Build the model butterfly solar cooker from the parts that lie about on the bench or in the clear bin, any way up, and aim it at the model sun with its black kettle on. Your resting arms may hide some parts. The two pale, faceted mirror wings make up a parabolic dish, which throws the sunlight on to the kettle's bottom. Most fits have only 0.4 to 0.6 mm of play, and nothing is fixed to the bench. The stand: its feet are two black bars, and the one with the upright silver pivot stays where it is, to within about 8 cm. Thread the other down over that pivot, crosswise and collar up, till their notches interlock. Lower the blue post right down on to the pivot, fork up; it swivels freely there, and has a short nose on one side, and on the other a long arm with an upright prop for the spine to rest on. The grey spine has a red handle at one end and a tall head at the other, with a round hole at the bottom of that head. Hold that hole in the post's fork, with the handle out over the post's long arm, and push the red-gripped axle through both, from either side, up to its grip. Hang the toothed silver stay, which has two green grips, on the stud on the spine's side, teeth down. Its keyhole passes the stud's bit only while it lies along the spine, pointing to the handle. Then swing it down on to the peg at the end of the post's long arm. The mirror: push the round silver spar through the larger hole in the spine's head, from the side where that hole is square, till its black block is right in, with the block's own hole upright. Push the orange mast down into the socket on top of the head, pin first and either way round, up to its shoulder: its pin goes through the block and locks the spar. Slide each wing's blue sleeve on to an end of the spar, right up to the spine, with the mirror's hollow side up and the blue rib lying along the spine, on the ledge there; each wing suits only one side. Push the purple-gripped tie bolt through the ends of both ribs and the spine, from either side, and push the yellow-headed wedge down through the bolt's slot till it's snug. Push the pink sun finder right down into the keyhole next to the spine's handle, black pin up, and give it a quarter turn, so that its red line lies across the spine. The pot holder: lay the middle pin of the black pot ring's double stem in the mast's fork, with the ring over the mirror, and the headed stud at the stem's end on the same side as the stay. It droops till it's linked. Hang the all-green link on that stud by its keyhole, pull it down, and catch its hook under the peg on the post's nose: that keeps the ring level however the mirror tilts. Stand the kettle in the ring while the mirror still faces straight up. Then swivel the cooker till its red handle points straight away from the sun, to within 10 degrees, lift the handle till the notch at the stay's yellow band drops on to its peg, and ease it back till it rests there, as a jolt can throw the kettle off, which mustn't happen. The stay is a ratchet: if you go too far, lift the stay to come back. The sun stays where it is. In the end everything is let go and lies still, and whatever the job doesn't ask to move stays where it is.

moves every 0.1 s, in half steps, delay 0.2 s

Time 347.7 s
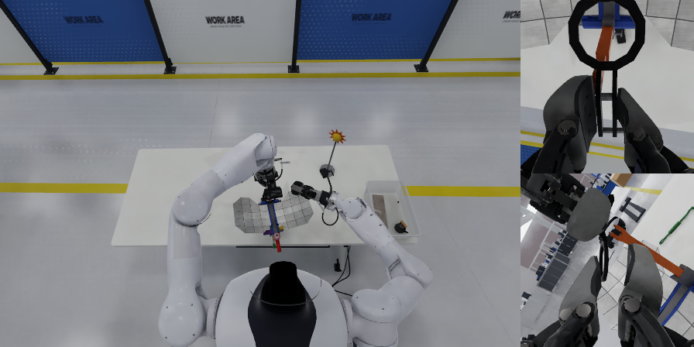C556 R526752400408488537513580558022e618746307 L502753403509600501402509485017e445684342

L508504507504500510490e542482491
L507502505503500508490e536478491
L496498509504500506490
L495496507
L499500502
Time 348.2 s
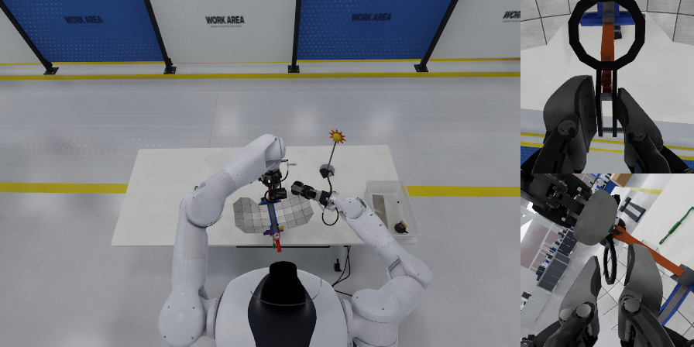C556 R526752400408488537513580558022e618746307 L504755403502600503401502485017e453682341

hold
Le512484492
Le514480491
L493498506
hold
hold
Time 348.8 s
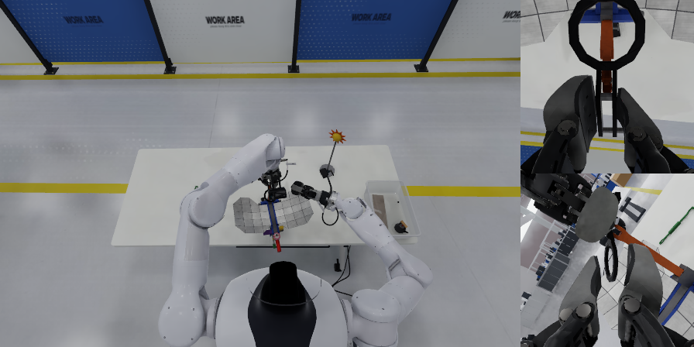C556 R526752400408488537513580558022e618746307 L503755404501600503401502485017e455680340

hold
hold
hold
hold
hold
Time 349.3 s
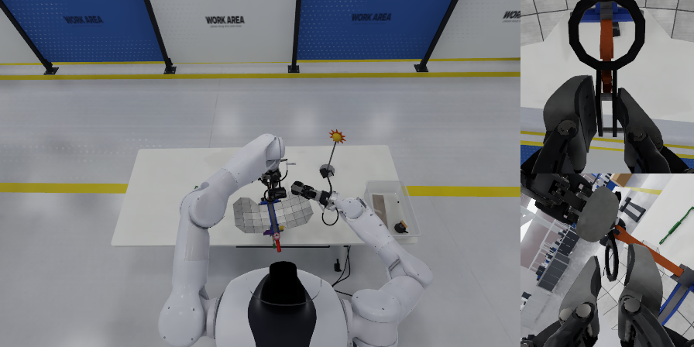C556 R526752400408488537513580558022e618746307 L503755404502600503401502485017e455679340

hold
L500504500499500497490
L501508498500500494490
L498514499
L497516497
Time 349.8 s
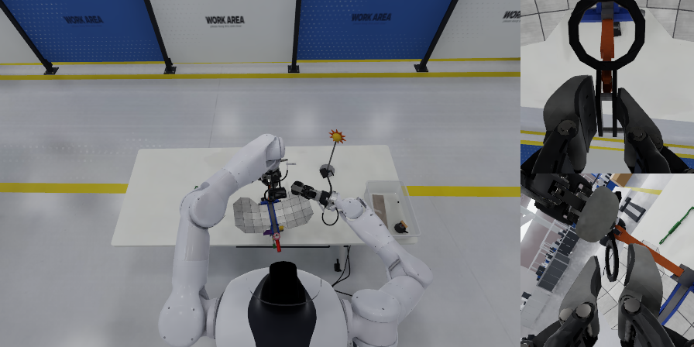C556 R526752400408488537513580558022e618746307 L504755404503600504401503485017e455679340

L499514497e508496497
L501514498e510494496
L494512504
L497510501
L500510500
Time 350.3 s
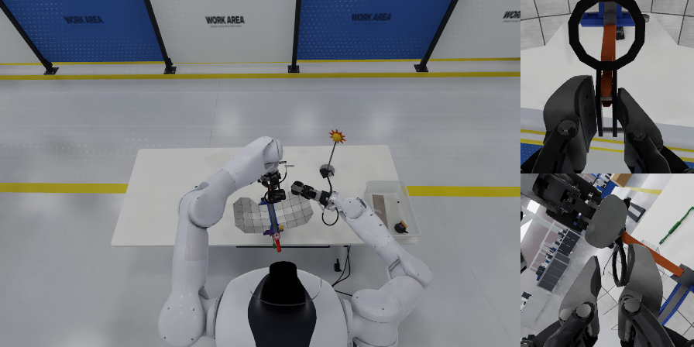C556 R526752400408488537513580558022e618746307 L504758404505600504401505485017e454679340

L501512498
L501512498
L501510498e510494496
L499508497e510494496
L500500500500500500490
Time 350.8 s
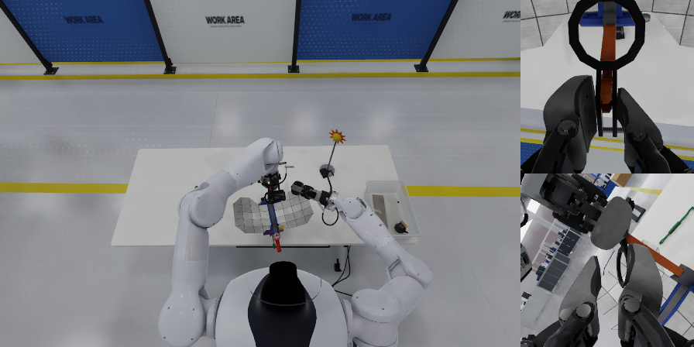C556 R526752400408488537513580558022e618746307 L504760404505600504401506485017e454679340

L500500500
hold
hold
hold
L498502499499500502514
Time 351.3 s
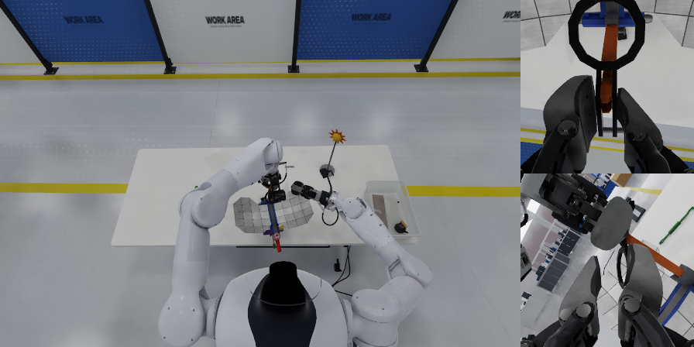C556 R526752400408488537513580558022e618746307 L504760404506600504401506485017e455678340

L498502499499500502511
L500502500500500500509
hold
hold
hold
L498488499
